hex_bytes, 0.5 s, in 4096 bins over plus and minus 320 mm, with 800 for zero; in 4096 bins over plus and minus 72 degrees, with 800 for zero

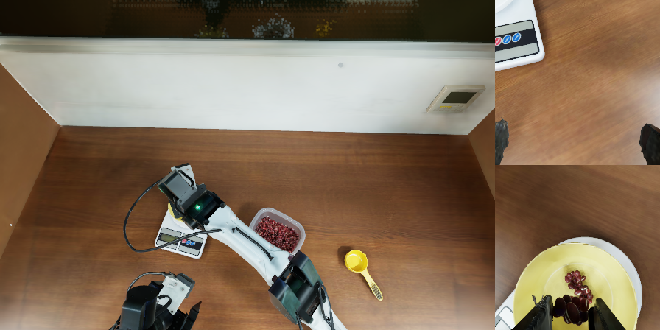R -185 796 353, -31 79 53, 91 9 40, 20. L -165 805 85, 32 77 55, 87 -1 -50, 90. Camera 941, 0 87 50, 100 0 0

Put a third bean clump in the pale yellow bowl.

72A7EF9227ED76F7BCCC98008008008008008000D7
